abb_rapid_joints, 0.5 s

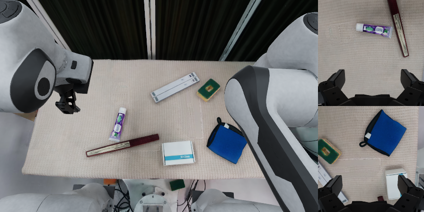R joints 0 -41 0 -153 -1 112 44, 331 -257 326, 1 -1 -100, -100 -1 -1, 85. L joints 1 -41 -1 -153 0 113 45, 336 248 323, 2 2 -100, -100 1 -2, 85. Camera 106 -10 857, 36 1 -93, 5 -100 1
T_ROB_R: MoveAbsJ [-0.4,-41.4,-0.4,-152.5,-1.2,111.8,44.3], vmax, fine, tool0;
T_ROB_R: g_MoveTo 85.0;
T_ROB_L: MoveAbsJ [0.6,-40.8,-1.1,-152.6,0.2,112.9,45.1], vmax, fine, tool0;
T_ROB_L: g_MoveTo 84.9;

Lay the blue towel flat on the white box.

T_ROB_R: MoveAbsJ [-4.4,-34.7,-6.4,-155.0,-1.9,112.1,42.6], vmax, fine, tool0;
T_ROB_R: g_MoveTo 54.1;
T_ROB_L: MoveAbsJ [-4.8,-33.9,-6.5,-151.3,-5.3,113.8,42.2], vmax, fine, tool0;
T_ROB_L: g_MoveTo 67.0;
